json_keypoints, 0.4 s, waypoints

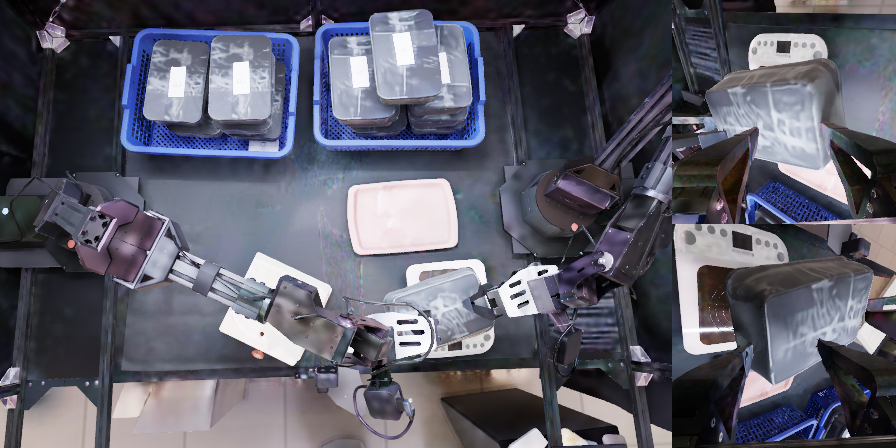R -187 -259 175, -15 52 -84, -25 80 55, 55. L -227 -146 179, 1 -55 -83, -4 83 -55, 54. Camera -208 -14 952, 20 -1 -98, -3 -100 1
{"right": {"points": [-168.9, -322.4, 275.7, -177.7, -289.7, 154.5, -196.3, -229.3, 195.7]}, "left": {"points": [-227.9, -79.8, 279.0, -228.5, -115.3, 158.6, -225.4, -177.0, 199.5]}}

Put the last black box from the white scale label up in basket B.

{"right": {"points": [-157.3, -258.8, 309.7, -171.2, -221.9, 190.6, -190.2, -164.8, 233.3]}, "left": {"points": [-210.5, -37.5, 302.8, -204.6, -75.2, 183.3, -197.0, -134.8, 224.8]}}
